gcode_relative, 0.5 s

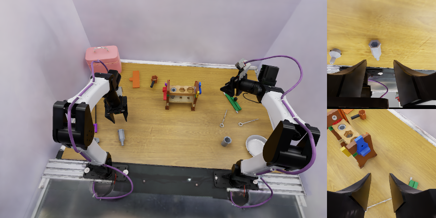R 400 -247 202, 61 69 -38, 75 -66 0, 39. L 237 267 96, -1 -8 -100, 22 -97 7, 56. Camera -171 36 843, 54 2 -84, 6 -100 2

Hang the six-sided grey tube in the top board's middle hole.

T1 G91 G1 X-0.4 Y0.2 Z0.2 A0.0 B-0.1 C-0.1 S40.0
T2 G91 G1 X-5.6 Y1.9 Z-17.3 A0.3 B1.7 C1.0 S55.3
